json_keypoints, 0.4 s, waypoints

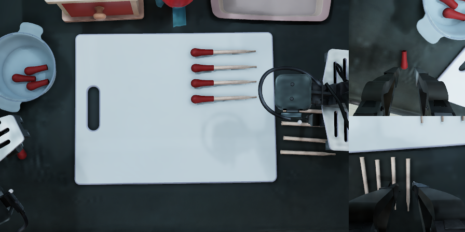R -77 -255 46, -5 14 -99, 99 -8 -6, 15. L -132 258 55, -7 -11 -99, 46 -88 7, 23. Camera -129 -5 714, 7 -2 -100, -2 -100 2
{"right": {"points": [-70.9, -271.1, 164.8, -94.3, -253.5, 47.1, -59.8, -256.2, 45.0]}, "left": {"points": [-123.4, 271.9, 173.8, -122.0, 239.2, 56.3, -142.1, 277.6, 53.4]}}

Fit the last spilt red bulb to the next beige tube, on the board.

{"right": {"points": [-77.5, -258.4, 133.2, -95.0, -257.1, 13.3, -60.3, -259.9, 13.2]}, "left": {"points": [-132.4, 264.2, 134.9, -122.1, 243.6, 15.1, -142.4, 282.3, 14.7]}}
